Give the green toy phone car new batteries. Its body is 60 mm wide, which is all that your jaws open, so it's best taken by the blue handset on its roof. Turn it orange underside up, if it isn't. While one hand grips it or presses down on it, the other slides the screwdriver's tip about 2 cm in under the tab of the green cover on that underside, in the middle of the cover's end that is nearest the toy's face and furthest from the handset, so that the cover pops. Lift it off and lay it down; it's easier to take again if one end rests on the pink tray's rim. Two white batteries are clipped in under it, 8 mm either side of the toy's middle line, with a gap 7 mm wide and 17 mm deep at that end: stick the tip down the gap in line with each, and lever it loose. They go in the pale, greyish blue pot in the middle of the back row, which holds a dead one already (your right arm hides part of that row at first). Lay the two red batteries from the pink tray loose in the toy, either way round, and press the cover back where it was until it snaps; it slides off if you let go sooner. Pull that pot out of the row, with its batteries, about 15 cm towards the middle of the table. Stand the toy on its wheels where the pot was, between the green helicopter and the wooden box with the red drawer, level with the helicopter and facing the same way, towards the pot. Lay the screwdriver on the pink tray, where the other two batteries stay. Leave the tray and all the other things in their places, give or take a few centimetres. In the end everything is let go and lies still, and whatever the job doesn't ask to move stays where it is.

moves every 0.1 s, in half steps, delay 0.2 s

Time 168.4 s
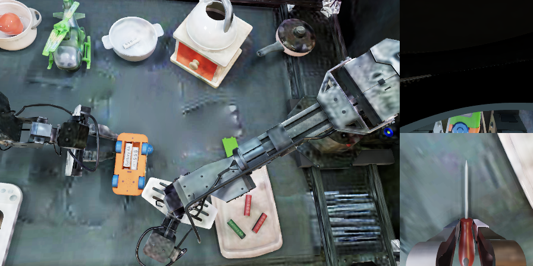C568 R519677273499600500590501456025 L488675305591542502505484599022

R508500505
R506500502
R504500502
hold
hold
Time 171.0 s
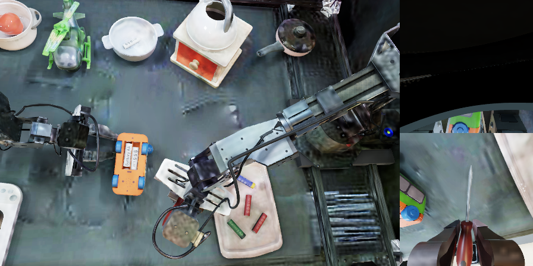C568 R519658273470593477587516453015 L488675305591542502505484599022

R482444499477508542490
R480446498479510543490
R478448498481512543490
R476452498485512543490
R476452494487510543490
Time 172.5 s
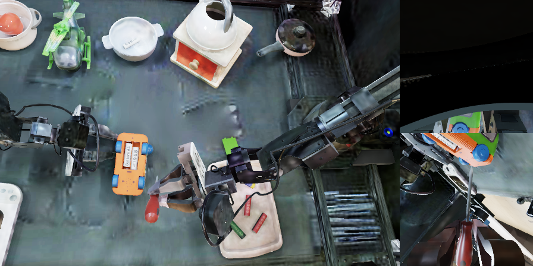C568 R502640272408536482538564434015 L488675305591542502505484599022

R453496488511526535490
R455500489512524531490
R459504489510522525490
R465504489506518521490
R475500490503512514490
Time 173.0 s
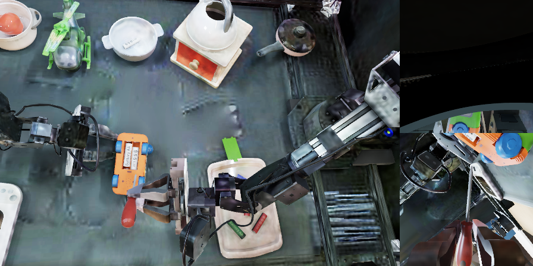C568 R493641272401515503510577437015 L488675305591542502505484599022

R483502489501506510490
R489506491501504508490
R489506489501504508490
R491506489499504508490
R491506489499504508490
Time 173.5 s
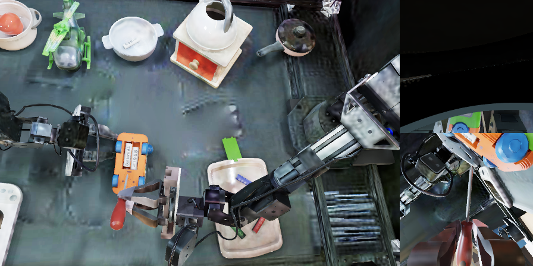C568 R489644272401509510501580440015 L488675305591542502505484599022

R491506487500502506490
R493498489498500506490
R495494490
R495492490
R495492490
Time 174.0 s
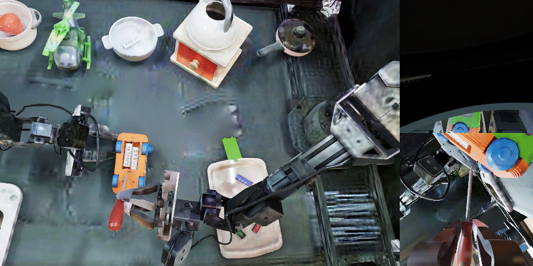C568 R489646272401507512499581441015 L488675305591542502505484599022

R495490490
R495490490
R497494492
R498498494
hold
hold
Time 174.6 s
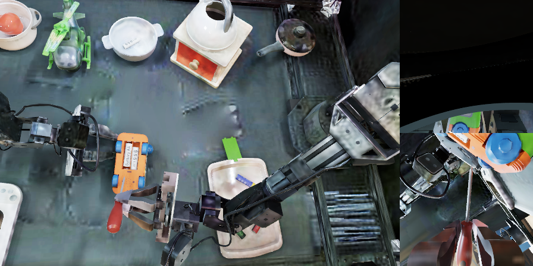C568 R488645271401506512498580440015 L488675305591542502505484599022

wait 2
R501494508484500501490
R503490518470500502490
R504484528462500503490
R505474536460502505490
R503470542458502505490
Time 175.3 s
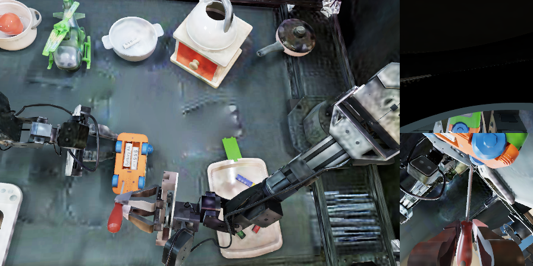C568 R489645271401507509498569428015 L488675305591542502505484599022

R505472538458500505490
R504478530476502502490
R502484522492502501490
R503488514
R503490512
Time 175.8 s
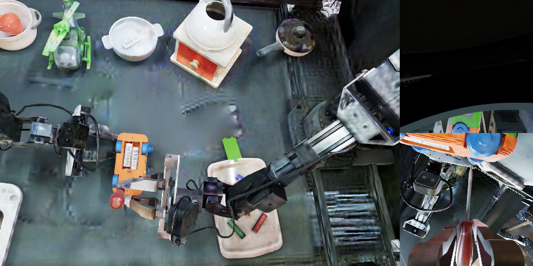C568 R489642275401506508496550413015 L488675305591542502505484599022

R503490512
R503490512
R501492512
R501494508
R500500504
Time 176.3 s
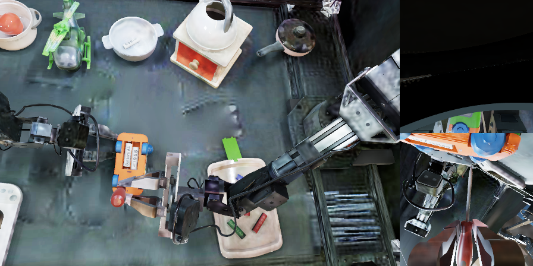C568 R489641276401506509495549413015 L488675305591542502505484599022

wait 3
R500504502
R500506504
R500510504
R500512504
R500516504
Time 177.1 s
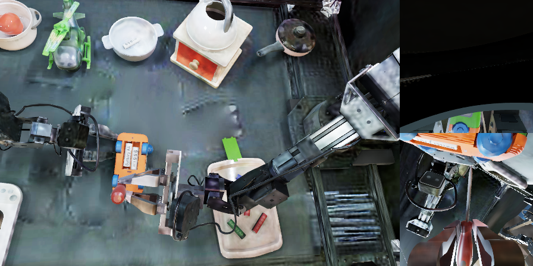C568 R489641277401506509495549413015 L488675305591542502505484599022

R500518502
R500520504
R500522504
R500524504
R500524504
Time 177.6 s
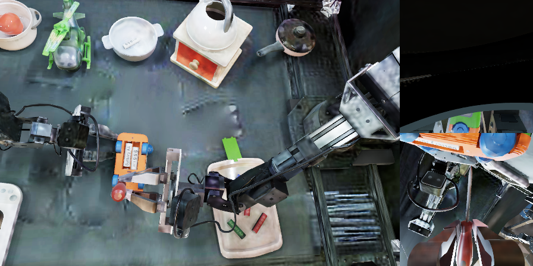C568 R489641278400505509495548413015 L488675305591542502505484599022

R500522506
R500520506
R502520506
R502520504
R502518504
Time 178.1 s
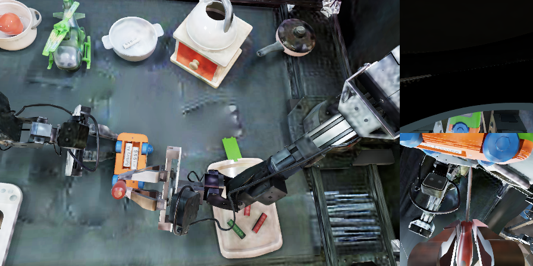C568 R489641279400505509495549413015 L488675305591542502505484599022

R500516506
R500514504
R500514502
R502520502
R502524504
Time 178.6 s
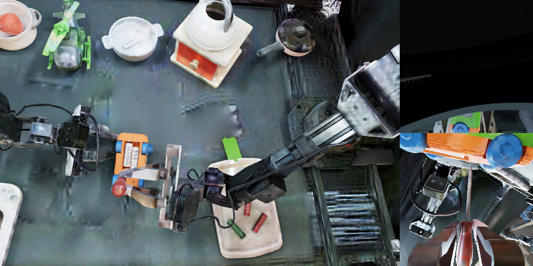C568 R489642280401505509495549413015 L488675305591542502505484599022

R500530504
R500534506504500496490
R502536504506500496490
R502536504
R502534504
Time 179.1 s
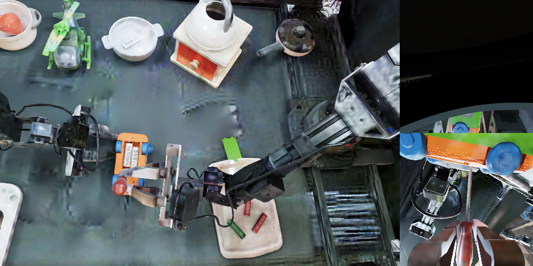C568 R489643281400504508495549413015 L488675305591542502505484599022

R502532504502500494490
R502534506503500492490
R502532506503502492490
R502532506501502492490
R502532506500502494490
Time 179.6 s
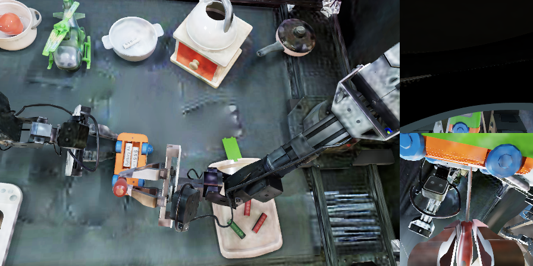C568 R489643280400503507495550414015 L488675305591542502505484599022

R502530506500502494490
R501528508500502494490
R501528508501502492490
R499526508500502494490
R499526508500502494490
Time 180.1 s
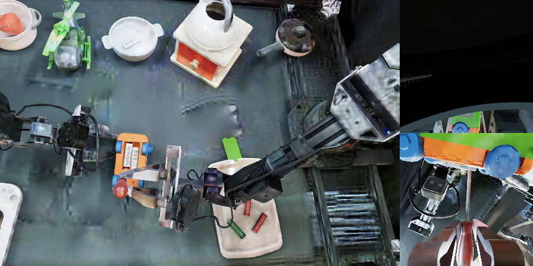C568 R489644280400502507495550414015 L488675305591542502505484599022

R499526508501504492490
R501526510501504492490
R501526510501504492490
R501526510501504492490
R501526510501504492490
R501526510501504492490
R501526510501504492490
R501526510501504492490
R501526510501502492490
R501526510501504492490
R501524510500504494490
R500514506500504494490
R500506502501504492490
R500498498500502494490
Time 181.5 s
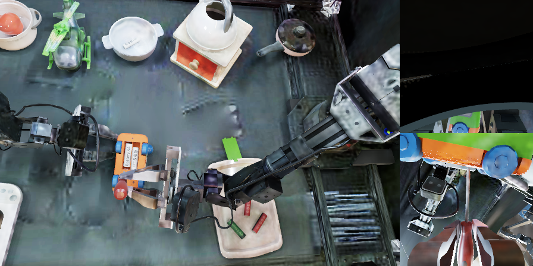C568 R489644279400503507495550414015 L488675305591542502505484599022

R498488496
R499488492508502497490
R499488488516502497490
R497492486524502500490
R495494484528502500490
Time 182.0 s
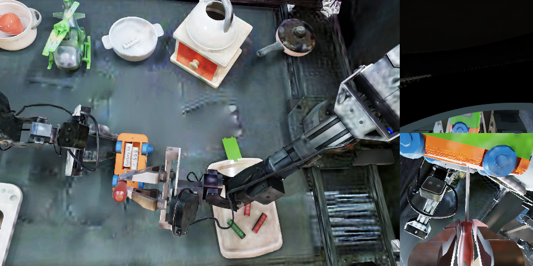C568 R489644279401507508497556417015 L488675305591542502505484599022

R495494482522500502490
R496496480522498502490
R496498478528498502490
R496496480524498504490
R495492484510498503490
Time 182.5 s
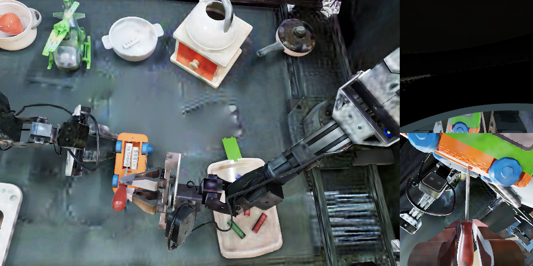C568 R489646278401508511498572430015 L488675305591542502505485599022

R495488484
R495488486
R497488486
R497488486
R499490488
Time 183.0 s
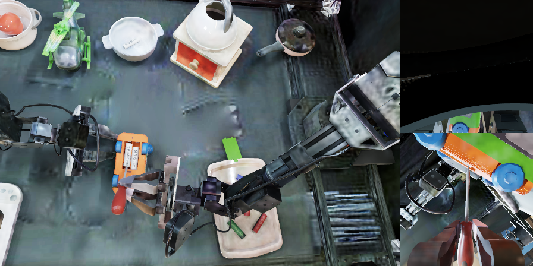C568 R489646278401507512497575433015 L488675305591542502505485599022

R499494490
R498496496
hold
hold
hold
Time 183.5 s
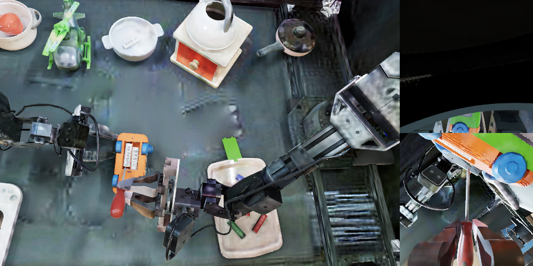C568 R489645276401506511497574433015 L488675305591542502505484599022

hold
R502498504490500501490
R501490508476502500490
R501490514468502500490
R502484520466504499490
R504478524466504501490
R504478528466504499490
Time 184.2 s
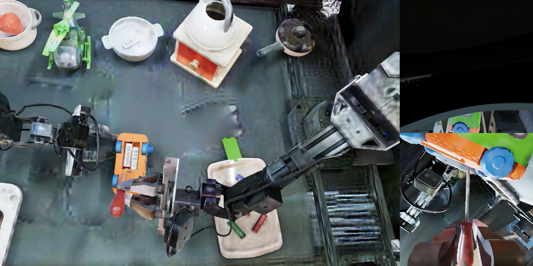C568 R489645276401508509497561421015 L488675305591542502505484599022

R502484526478504500490
R502486520490504501490
R503494516
R503496514
R503498516
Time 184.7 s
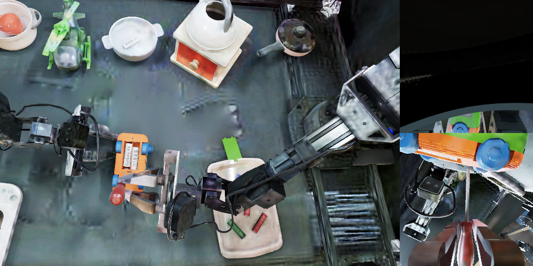C568 R489644278401509510496552414015 L488675305591542502505484599022

R503502516
R503506518
R505510518
R503512518
R503510516
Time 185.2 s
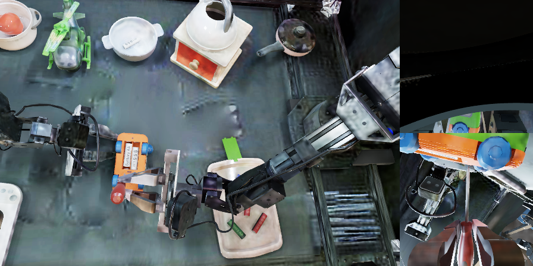C568 R489643278401508510496551414015 L488675305591542502505484599022

R503510514
R503510514
R503510514
R503510514
R501508512
R501506508
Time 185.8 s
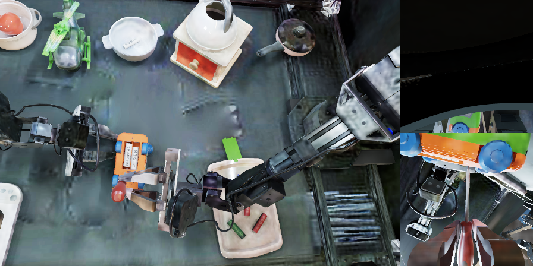C568 R489644279401508510495551414015 L488675305591542502505484599022

R501506508
R499504508
R499506508
R500504506
R500504506
R500504506
R500502506
R500502506
R500502506
R500502506
R500502506
R500502506
R500502504
R500502504
R500502504
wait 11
R500500504
R500500506500502498490
R499498508
R499498508500502496490
R499502508
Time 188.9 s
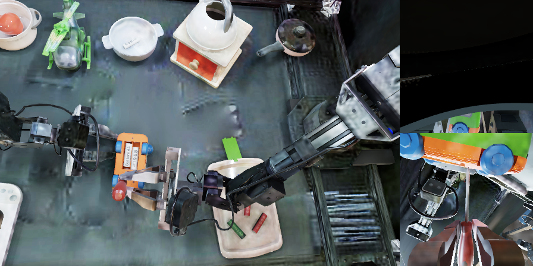C568 R489644279401508510495550414015 L488675305591542502505484599022

R499506508
R499510508
R499514510
R499512510
R499514508
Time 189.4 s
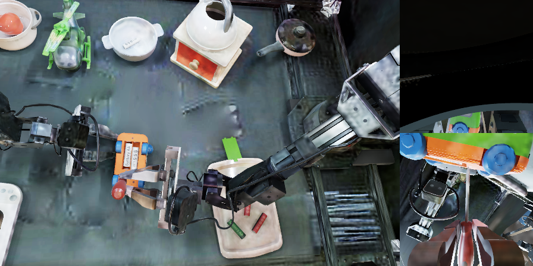C568 R489644280401509510495550414015 L488675305591542502505484599022

R499514508
R499514510
R499514510
R499512508
R499512508
R499512508
R499512508
R499512508
R499512508
R499512508
R499512508
R499512508
R500506506
R498502502
R498496500504502496490
R498490498
R499486486504498500490
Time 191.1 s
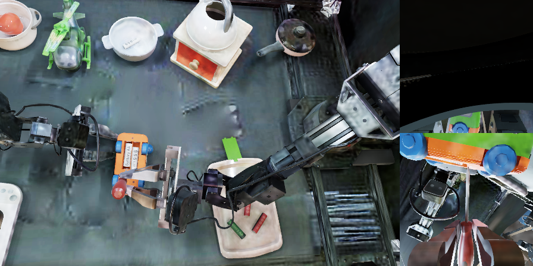C568 R489645282401511512495551414015 L488675305591542502505484599022

R498482478508494505490
R498478478506494506490
R498478478504494506490
R498478478504494506490
R498478478504494506490
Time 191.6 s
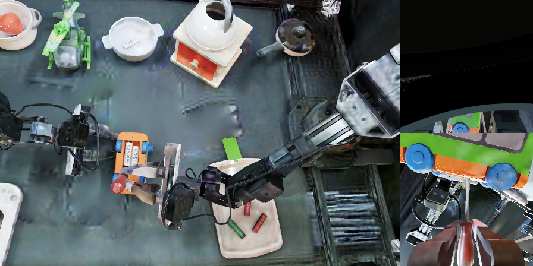C568 R489647283402514514495553415015 L488675306591542503504485599022

R498478478502494506490
R498478480499496508490
R499480482500496506490
R499486484
R501492488
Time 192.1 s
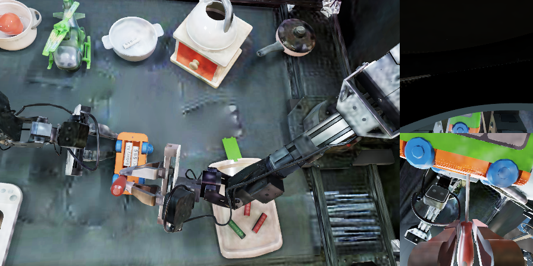C568 R489645282401512513495554416015 L488675306591542502505484599022

R501492492
R500494494
R500494496
R500494496
R500496496
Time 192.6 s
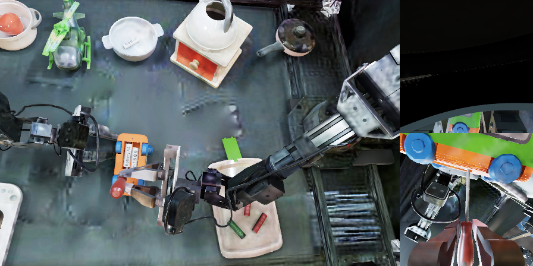C568 R489645281401511512496554416015 L488675305591542502505484599022

hold
hold
hold
hold
R500504502
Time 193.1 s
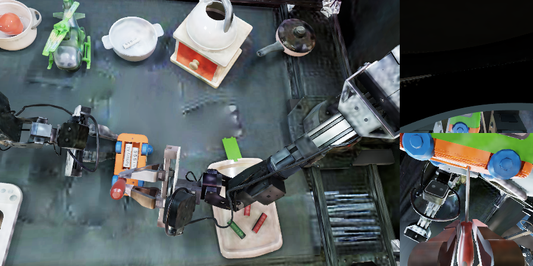C568 R489644280401511512496554416015 L488675305591542502505484599022

R500506502498500502490
R502508504
R502512506498502500490
R501520508
R501524510
R501528512500500498490
R503532514
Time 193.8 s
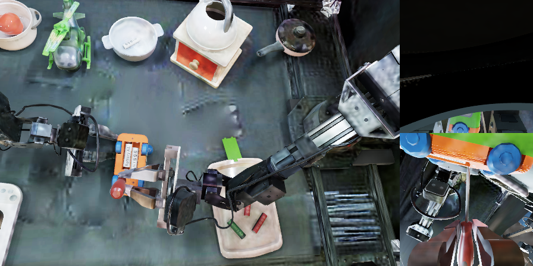C568 R489643280401509511495551414015 L488675305591542502505484599022

R503540518502502494490
R504540520502502494490
R505538518502502494490
R505536518504504494490
R503534518505504492490
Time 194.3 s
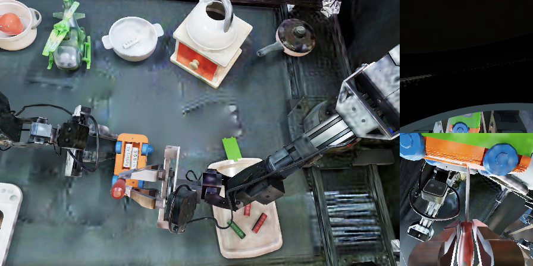C568 R489644280401507510495549413015 L488675305591542502505484599022

R503534518505504492490
R503534516505502492490
R503534516505502492490
R503534518503504492490
R503530516503504492490
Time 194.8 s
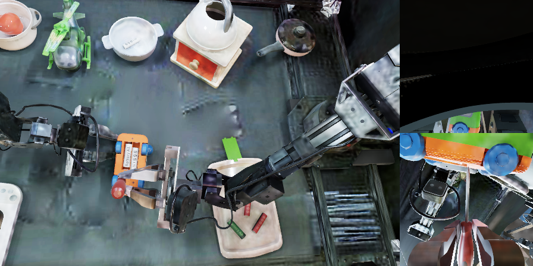C568 R489644280401507509495550413015 L488675305591542502505484599022

R503528516503504492490
R503528518503504492490
R503528516501504492490
R503528516501504492490
R503528518501504492490
R503528518501504492490
R503528518501504492490
R503528518501504492490
R503528518501504492490
R503528518501504492490
R503528518501504492490
R503528518501504492490
R503528518501504492490
R503522516503504492490
R501516514503504492490
R501508510503504492490
R501502508502504494490
R501498508500504494490
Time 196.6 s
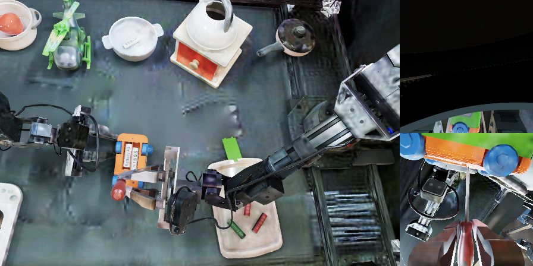C568 R489644280401508509496551414015 L488675305591542502505484599022

R502494506500504496490
R500490504502502498490
R500486500
R500484496
R500484498
